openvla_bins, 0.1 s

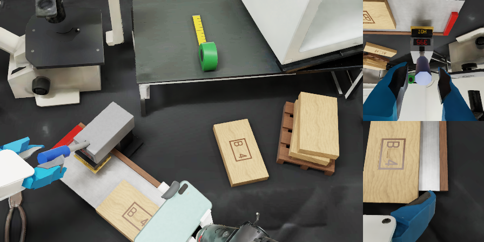R -40 258 874, -48 13 87, 61 -67 43, 123. L -254 67 778, 39 -17 90, -81 -52 26, 40. Camera 918, 6 -52 -85

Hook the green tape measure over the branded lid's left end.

129 127 127 128 128 128 250 128 128 128 128 128 128 84
